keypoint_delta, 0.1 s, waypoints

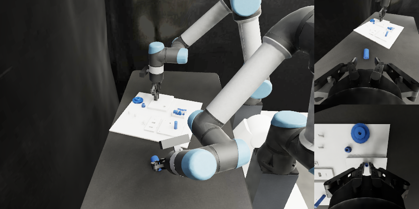R -3 726 1196, 0 100 0, 32 0 95, 16. L 31 655 637, -27 67 69, 93 0 36, 59. Camera 771, 0 55 84, 100 0 0

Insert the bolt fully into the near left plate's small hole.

R499479499504499516494499485 L500500501504500500496500497
